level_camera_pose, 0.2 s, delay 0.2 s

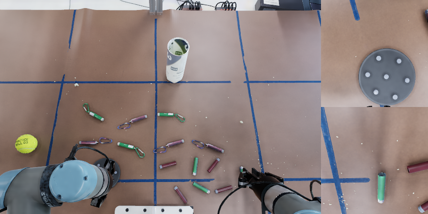R 303 728 42, 1 90 43, -100 1 1, 28. L -165 729 8, 0 100 0, 27 0 96, 22. Camera 795, 1 94 35, 100 -1 0
R576682260501590543400501501028 L459682252500600500527500596022

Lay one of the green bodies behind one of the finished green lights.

R576684260501590543400500501028 L459684252500600500526500596023
